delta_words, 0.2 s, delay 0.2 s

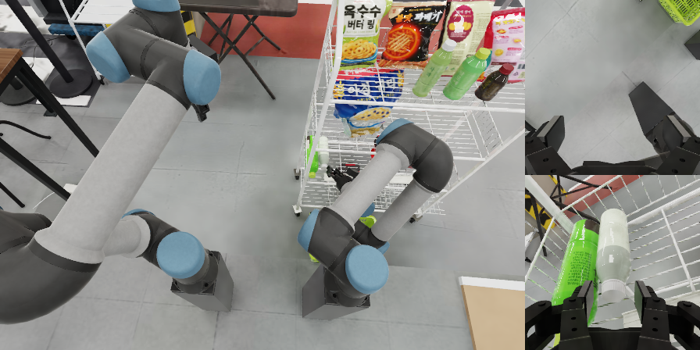R 334 1129 688, -21 46 86, 86 51 -6, 38. L -183 565 533, 3 100 1, 67 -1 -74, 85. Camera 701, 0 86 51, 100 0 0

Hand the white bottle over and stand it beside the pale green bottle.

R left 11 down 24 away 23 tipleft 2 close 1 L right 29 down 21 away 1 cw 5 tipleft 1 open 1
